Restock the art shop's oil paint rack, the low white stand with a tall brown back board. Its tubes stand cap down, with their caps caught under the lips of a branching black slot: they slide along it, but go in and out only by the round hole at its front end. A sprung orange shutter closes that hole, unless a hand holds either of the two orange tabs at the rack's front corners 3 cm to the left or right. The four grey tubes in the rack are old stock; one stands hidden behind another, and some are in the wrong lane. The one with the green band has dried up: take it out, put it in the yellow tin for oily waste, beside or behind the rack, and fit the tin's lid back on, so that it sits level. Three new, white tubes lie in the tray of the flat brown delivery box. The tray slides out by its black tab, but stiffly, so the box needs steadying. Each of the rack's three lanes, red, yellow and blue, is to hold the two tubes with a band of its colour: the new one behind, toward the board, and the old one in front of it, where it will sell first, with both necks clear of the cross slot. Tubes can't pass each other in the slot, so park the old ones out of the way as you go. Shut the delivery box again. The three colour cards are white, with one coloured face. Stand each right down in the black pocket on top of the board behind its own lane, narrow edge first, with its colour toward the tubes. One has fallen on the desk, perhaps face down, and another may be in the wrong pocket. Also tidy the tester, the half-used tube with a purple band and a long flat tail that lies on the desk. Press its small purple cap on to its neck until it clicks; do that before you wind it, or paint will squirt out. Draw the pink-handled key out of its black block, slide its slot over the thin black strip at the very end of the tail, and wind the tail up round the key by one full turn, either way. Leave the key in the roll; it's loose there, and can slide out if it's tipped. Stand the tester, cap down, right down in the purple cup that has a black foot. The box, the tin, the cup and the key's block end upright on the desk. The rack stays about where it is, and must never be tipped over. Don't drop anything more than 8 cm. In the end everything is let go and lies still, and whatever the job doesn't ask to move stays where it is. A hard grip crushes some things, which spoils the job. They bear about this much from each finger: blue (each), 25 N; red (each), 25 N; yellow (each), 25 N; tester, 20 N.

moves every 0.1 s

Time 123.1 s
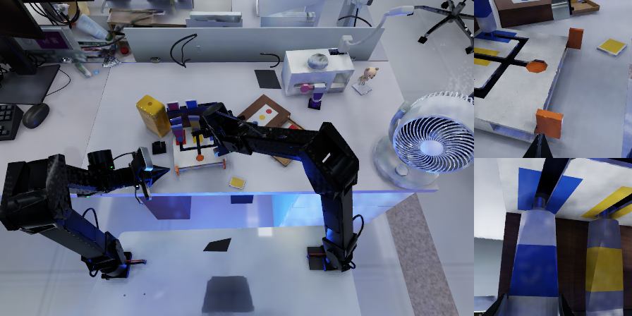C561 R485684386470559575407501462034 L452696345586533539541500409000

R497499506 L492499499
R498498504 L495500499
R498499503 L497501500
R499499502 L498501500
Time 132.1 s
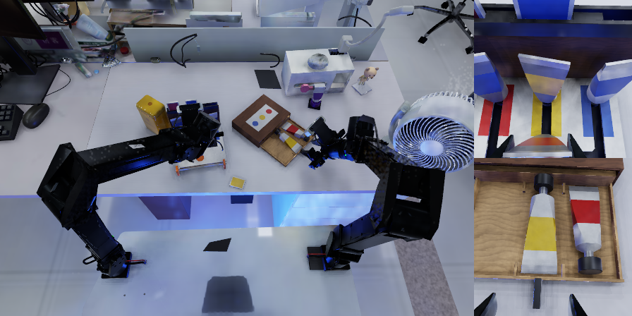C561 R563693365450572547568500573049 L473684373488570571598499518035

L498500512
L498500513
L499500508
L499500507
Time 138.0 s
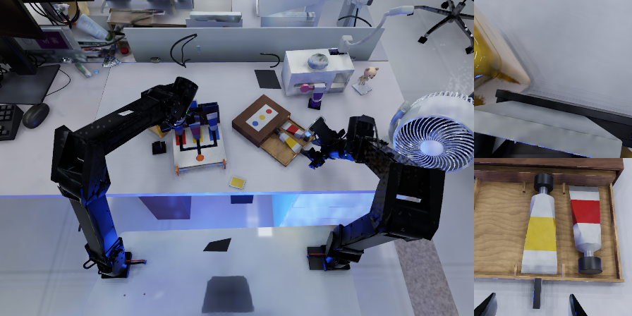C561 R563693365450572547568500573049 L456685383482586547593500537035

L500499501500500500492
L500499501500500500492
L501499492500503500492
L502500482500506500490
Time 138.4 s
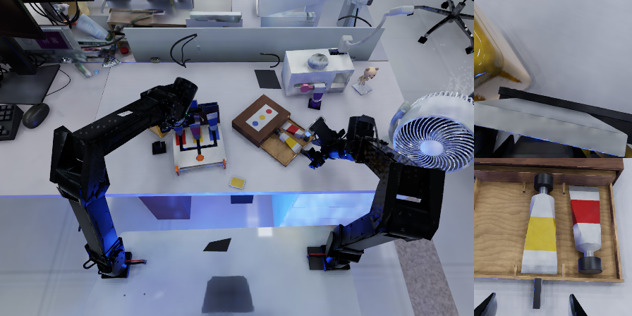C561 R563693365450572547568500573049 L456685382482586547593499536035

L503499477500508500490
L503498476500509501490
L504498477500509501490
L504498478501508501490
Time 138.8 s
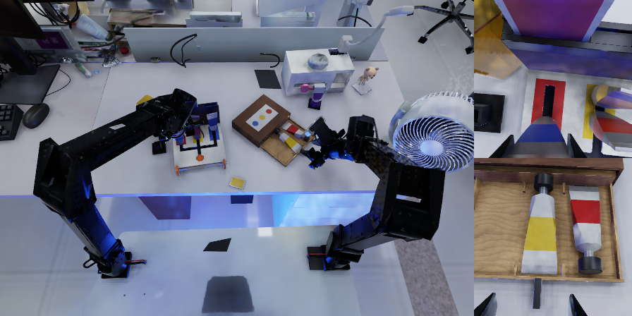C561 R563693365450572547568500573049 L458684373487587548597500526035

L504498478501508500490
L503498478501508500490
L502498487500506500490
L501499495500503500490
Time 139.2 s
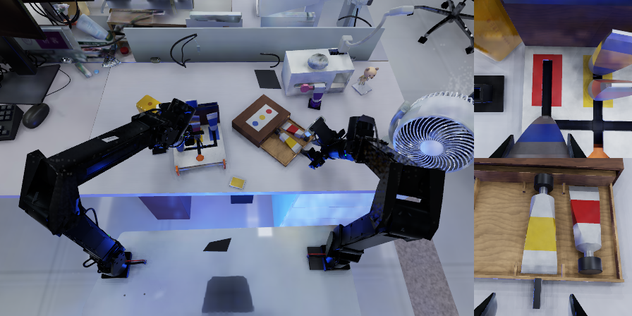C561 R563693365450572547568500573049 L459684366491586550598500519035

L509499500
L518499502
L523498503
L523498503
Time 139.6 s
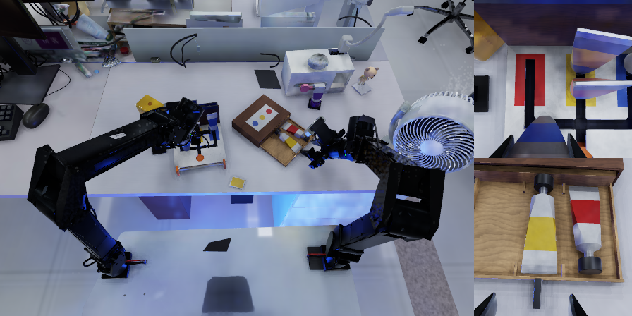C561 R563693365450572547568500573049 L464684367491587549598500518035

L522498503
L522498504
L522498504
L522498504
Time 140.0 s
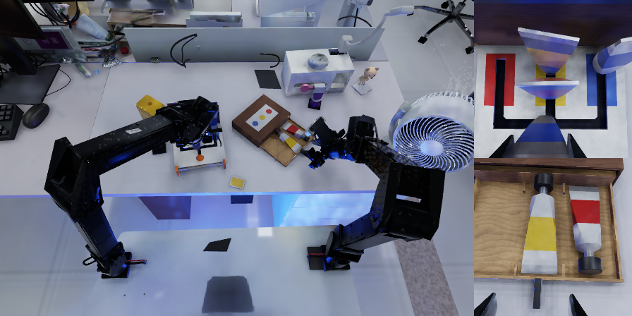C561 R563693365450572547568500573049 L473684369491587549598500517035

L521498504
L521498504
L520498504
L521498504
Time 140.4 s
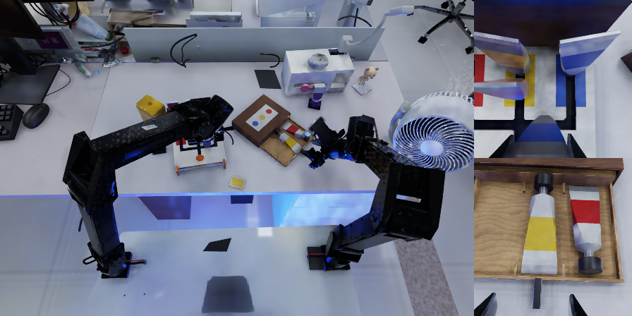C561 R563693365450572547568500573049 L481684370492587549598500517035

L520498504
L521498504
L512498502
L503498501
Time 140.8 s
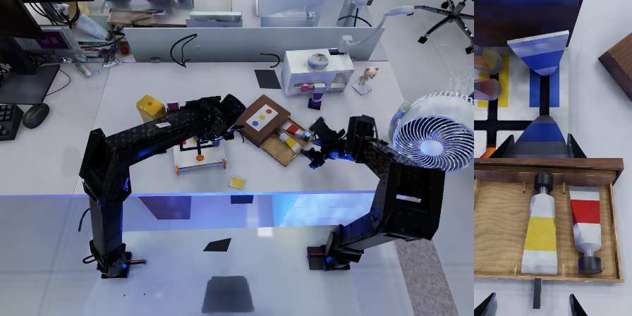C561 R563693365450572547568500573049 L488684372491587549598500518035

L498498508
L497498515
L497498517
L497498515
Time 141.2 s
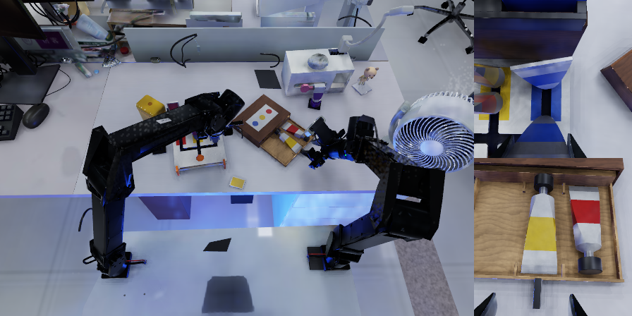C561 R563693365450572547568500573049 L487684376490587549598500519035

L499498512
L500498508
L500498506
L499498507
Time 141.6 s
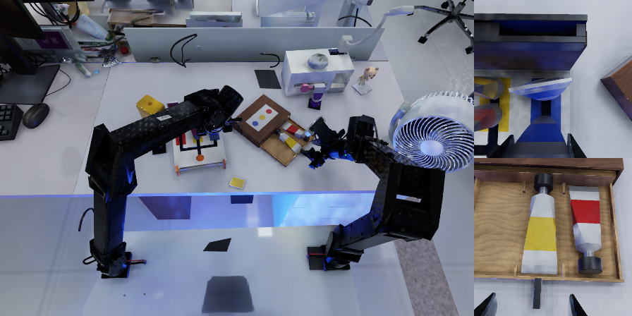C561 R563693365450572547568500573049 L487684378491587549598500518035

L499498509
L499498509
L499498508
L500498505
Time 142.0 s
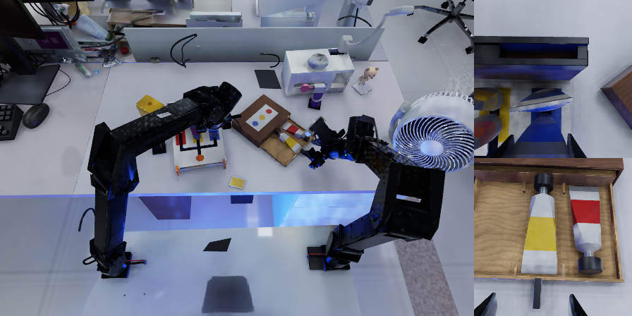C561 R563693365450572547568500573049 L486684381491587549598500518035

L500498502
L500498501
L500498501
L500498501
L500498501
hold
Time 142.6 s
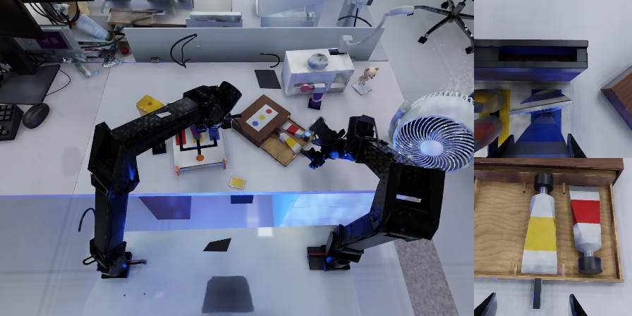C561 R563693365450572547568500573049 L486684382491587549598500518035

L500498501
hold
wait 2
L500499501501500499516
L500499501501500499516
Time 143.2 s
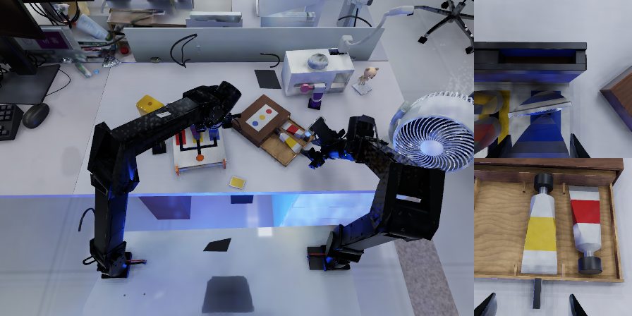C561 R563693365450572547568500573049 L486683382491586550598499518044

L500499500501500500511
L500502498
L499502498
L499502499
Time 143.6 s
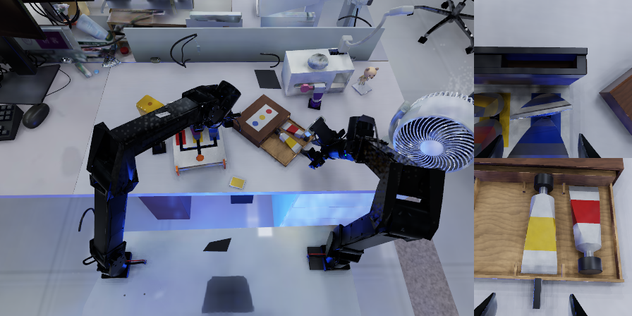C561 R563693365450572547568500573049 L486683382491586550598499518050

hold
L501488491
L501475484
L489470482507501500500
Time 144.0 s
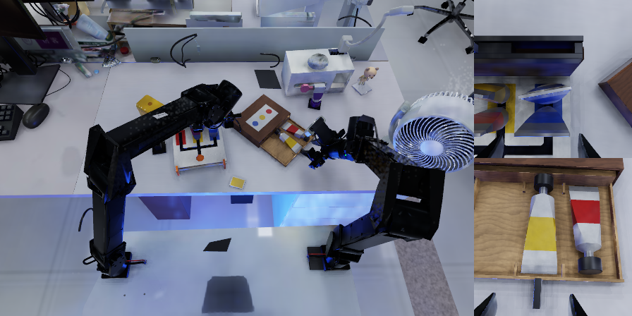C561 R563693365450572547568500573049 L486678378491586551599500517050

L476474486513501501500
L470492493517501502500
L473504498517502501500
L480507502514502501500
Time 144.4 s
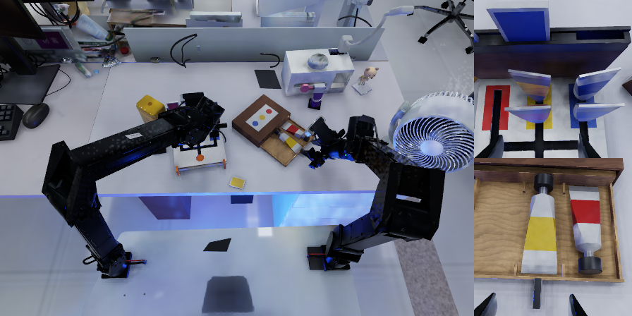C561 R563693365450572547568500573049 L475677373490575565599501515050

L491506509510501500500
L497508513506501499500
L498511511504501499500
L499510508
